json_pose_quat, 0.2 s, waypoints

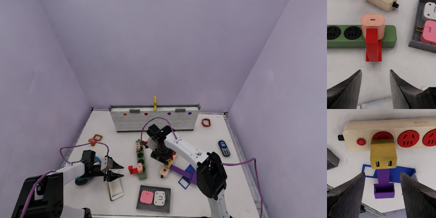R 293 -67 108, 5 0 -100, 89 -46 4, 49. L 238 189 74, 20 -95 -25, -98 -21 2, 40. Camera -46 -24 880, 69 -1 -72, 1 -100 3
{"right": {"position": [0.293, -0.067, 0.108], "rotation": [0.011, 0.854, 0.520, 0.020], "gripper": 0.049}, "left": {"position": [0.238, 0.189, 0.074], "rotation": [0.389, 0.619, -0.494, 0.471], "gripper": 0.040}}

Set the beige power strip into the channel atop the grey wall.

{"right": {"position": [0.296, -0.065, 0.099], "rotation": [0.011, 0.850, 0.527, 0.011], "gripper": 0.050}}
